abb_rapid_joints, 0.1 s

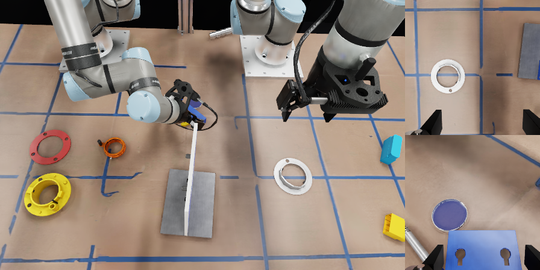R joints 108 -66 116 -119 -57 -124, 330 32 39, -46 43 -78, 69 72 -1, 88. L joints -88 -94 -86 -85 90 2, 549 264 354, 7 0 -100, 0 -100 0, 88. Camera 850 11 814, -49 6 -87, 2 100 6
T_ROB_R: MoveAbsJ [108.4,-66.1,115.6,-119.4,-57.0,-124.2], vmax, fine, tool0;
T_ROB_R: g_MoveTo 87.6;
T_ROB_L: MoveAbsJ [-87.7,-94.2,-86.2,-85.3,90.2,2.3], vmax, fine, tool0;
T_ROB_L: g_MoveTo 87.6;

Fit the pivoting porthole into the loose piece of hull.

T_ROB_R: MoveAbsJ [108.8,-65.6,116.0,-120.7,-57.1,-123.5], vmax, fine, tool0;
